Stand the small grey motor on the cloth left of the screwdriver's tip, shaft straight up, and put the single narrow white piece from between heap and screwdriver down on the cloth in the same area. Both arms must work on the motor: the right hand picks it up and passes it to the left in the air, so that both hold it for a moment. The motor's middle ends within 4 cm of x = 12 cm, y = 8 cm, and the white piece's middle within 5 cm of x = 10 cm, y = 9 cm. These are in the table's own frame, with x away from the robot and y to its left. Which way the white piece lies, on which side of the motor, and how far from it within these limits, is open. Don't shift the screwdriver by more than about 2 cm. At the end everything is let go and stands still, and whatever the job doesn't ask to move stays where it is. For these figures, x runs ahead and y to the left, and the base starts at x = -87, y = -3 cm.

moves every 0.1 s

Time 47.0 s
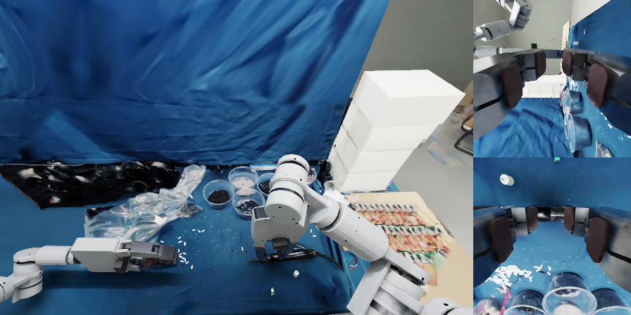C544 R533696333503600501400503493050e589625294 L454677323600501500499600500036e345633253 E500545

R493501504
R489501506500499499500e497489511
R488501506e496487513
R490500508500498499500
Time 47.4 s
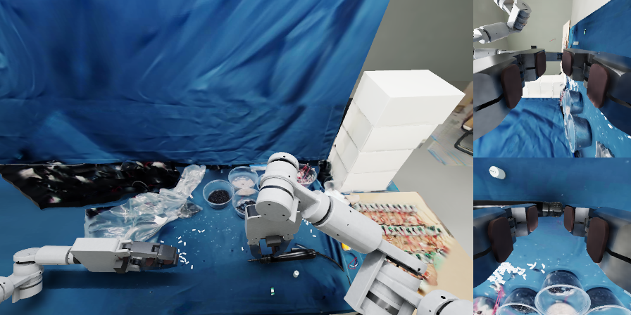C544 R529696335504600500400504491050e587622297 L454677323600501500499600500036e345633253 E500545

R488501508
R487501507500499499500
R488501506
R493500504e503490510
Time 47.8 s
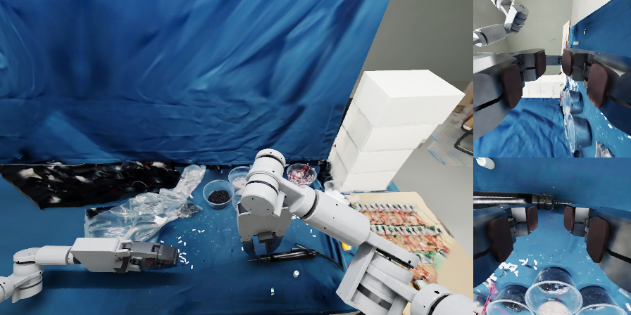C544 R524697338505600500401505490050e583619299 L454677323600501500499600500036e345633253 E500545

R493501504501499500500e504489511
R493502508501498499500
R491502506
R490501505
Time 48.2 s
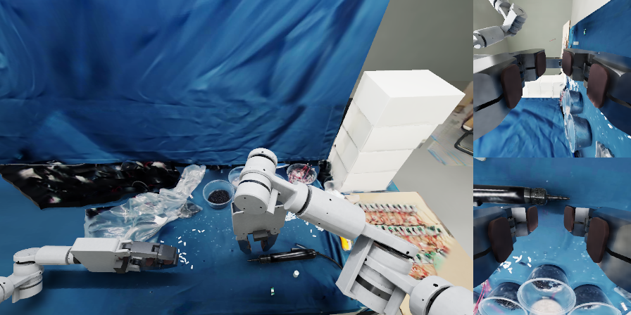C544 R521697340505600501401505488050e582615303 L454677323600501500499600500036e345633253 E500545

R491501505500499500500
R492502505e497489508
R493502504500499499500e497488508
R494500505
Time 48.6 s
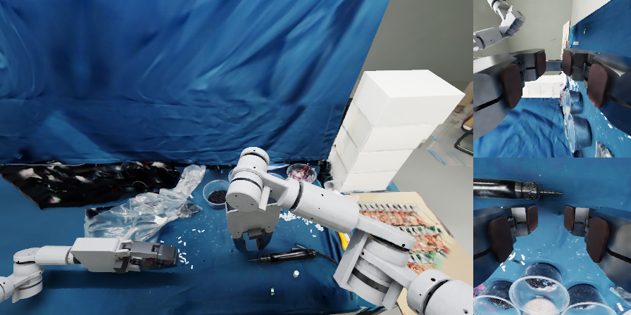C544 R517698342506600501401506487050e580611305 L454677323600501500499600500036e345633253 E500545

R494500504
R494501503
R497501502
R497501502500499500500
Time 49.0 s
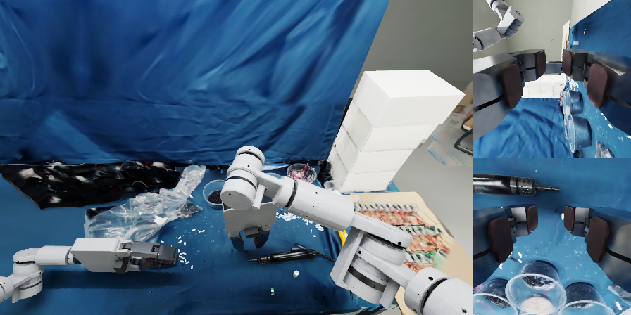C544 R515699343506600501401506486050e578609306 L454677323600501500499600500036e345633253 E500545

R496501502e500493505
R496501502e500492505
R498500503
R498500502
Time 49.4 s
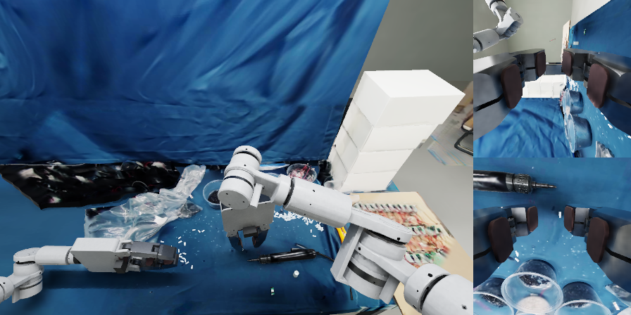C544 R513699344506600501401506486050e577607307 L454677323600501500499600500036e345633253 E500545

R498501502
R498501501500499500500
R498501501
R498500501
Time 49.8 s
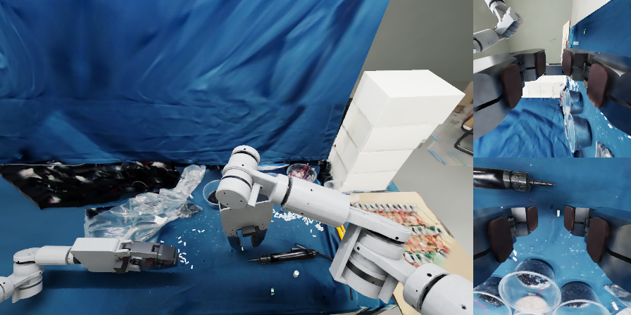C544 R512699345506600501401506485050e576607307 L454677323600501500499600500036e345633253 E500545

R498500501
R497501501
R498501501e499494504
R498500501e499493504
